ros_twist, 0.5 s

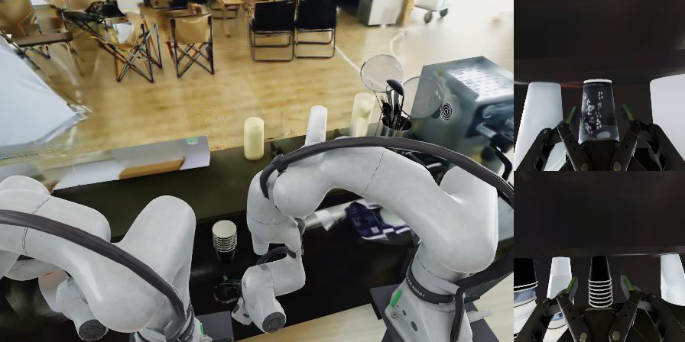R 378 107 62, 86 18 -47, -20 98 0, 90. L 451 563 58, 88 10 -47, -12 99 -2, 90. Camera -462 205 1209, 76 -15 -63, -18 -98 1

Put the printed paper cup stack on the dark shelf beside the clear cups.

right_twist: {linear: {x: 0.000, y: 0.000, z: 0.000}, angular: {x: 0.00, y: 0.00, z: 0.00}}
right_gripper: {position: 0.091}
left_twist: {linear: {x: -0.171, y: -0.020, z: 0.018}, angular: {x: 0.00, y: 0.00, z: 0.00}}
left_gripper: {position: 0.091}
